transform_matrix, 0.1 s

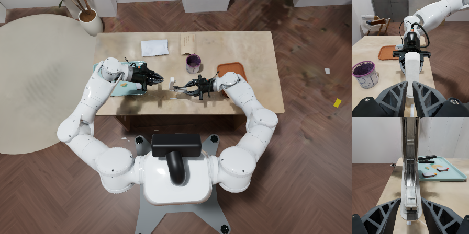R 458 -53 113, -2 95 -30, 100 3 1, 29. L 456 76 239, 3 -89 -46, -100 -3 1, 7. Camera -39 -3 1189, 30 0 -95, -1 -100 -1
right matrix: -0.017 1.000 -0.023 0.458 0.296 0.027 0.955 -0.053 0.955 0.009 -0.296 0.113; gripper: 0.029
left matrix: 0.023 -0.999 0.025 0.456 -0.459 -0.033 -0.888 0.076 0.888 0.009 -0.460 0.239; gripper: 0.007

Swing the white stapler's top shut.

right matrix: -0.017 1.000 -0.022 0.458 0.295 0.026 0.955 -0.053 0.955 0.010 -0.295 0.113; gripper: 0.018
left matrix: 0.014 -1.000 0.022 0.455 -0.549 -0.026 -0.835 0.035 0.836 -0.001 -0.549 0.243
